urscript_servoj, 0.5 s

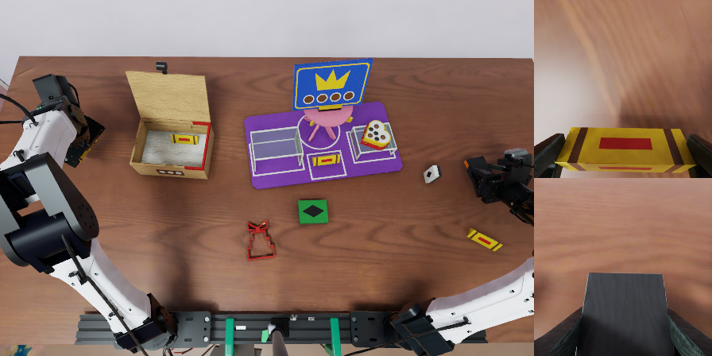R joints -51 123 65 0 -51 -47, 372 -516 47, 82 21 -54, 22 -97 -5, 44. L joints 24 123 90 -35 -18 -36, 423 503 72, 19 44 -88, 90 -44 -2, 71. Camera 67 36 793, 35 -1 -94, 0 -100 1
servoj([-0.8973, 2.1446, 1.1302, -0.0053, -0.8892, -0.8283]) # right
rq_move(137) # right
servoj([0.4116, 2.1442, 1.5685, -0.6033, -0.3185, -0.6222]) # left
rq_move(63) # left

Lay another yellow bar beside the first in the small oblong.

servoj([-0.8445, 1.9951, 1.0575, -0.0911, -0.7362, -0.5850]) # right
rq_move(255) # right
servoj([0.3030, 1.9569, 1.4855, -0.7047, -0.3486, -0.6931]) # left
rq_move(173) # left
